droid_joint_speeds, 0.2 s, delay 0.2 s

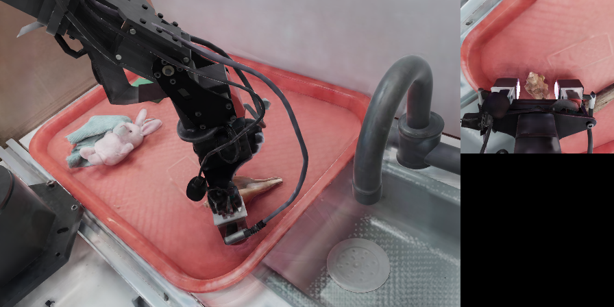R joints -37 6 43 0 41 -5, 196 -144 25, 1 0 -100, 52 85 0, 46. Camera 77 -397 333, 35 65 -67, 72 -65 -24

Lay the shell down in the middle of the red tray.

[0.00, -0.02, 0.01, -0.01, -0.03, 0.00, 1.00]
